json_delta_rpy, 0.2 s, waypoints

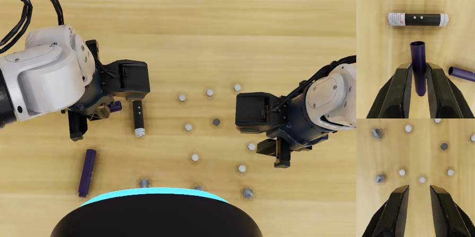R 221 -105 52, 0 37 -93, 100 -6 -2, 20. L 260 87 43, 3 -15 -99, -99 -14 -1, 13. Camera 0 1 842, 30 -1 -95, 1 -100 1

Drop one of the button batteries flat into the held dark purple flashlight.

{"right": {"position": {"x": 0.0, "y": 0.0, "z": 0.1}, "rotation": {"roll": 0.0, "pitch": -0.1, "yaw": 0.0}}, "left": {"position": {"x": 0.5, "y": -7.8, "z": 7.2}, "rotation": {"roll": -11.8, "pitch": -2.9, "yaw": 0.7}, "grip": 0.00}}
